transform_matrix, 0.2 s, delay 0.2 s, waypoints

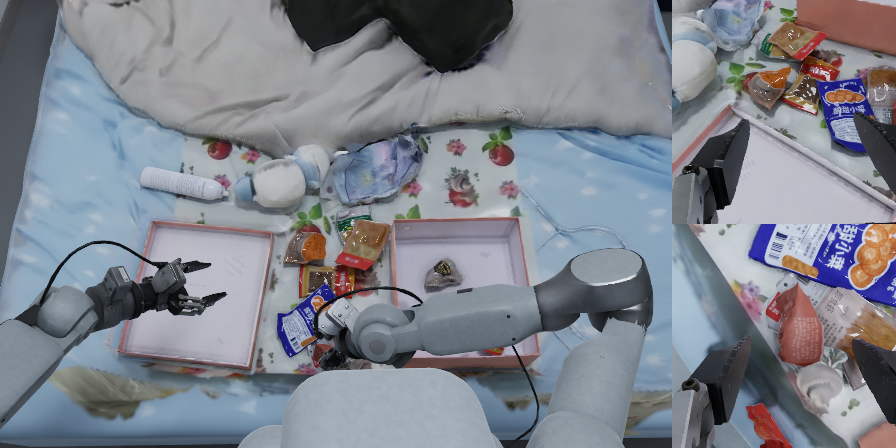R 289 42 113, 12 24 -96, 79 -60 -5, 68. L 400 269 242, 39 -67 -63, -87 -50 0, 65. Camera 27 32 1365, 40 0 -92, -1 -100 -1
right matrix: 0.595 0.795 0.116 0.289 0.760 -0.604 0.238 0.042 0.260 -0.053 -0.964 0.113; gripper: 0.068
left matrix: 0.314 -0.867 0.388 0.400 -0.546 -0.499 -0.673 0.269 0.777 -0.001 -0.630 0.242; gripper: 0.065

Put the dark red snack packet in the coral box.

right matrix: 0.592 0.798 0.115 0.291 0.762 -0.601 0.242 0.044 0.262 -0.055 -0.963 0.103; gripper: 0.062
left matrix: 0.314 -0.865 0.390 0.400 -0.545 -0.501 -0.672 0.269 0.777 -0.001 -0.629 0.241; gripper: 0.066
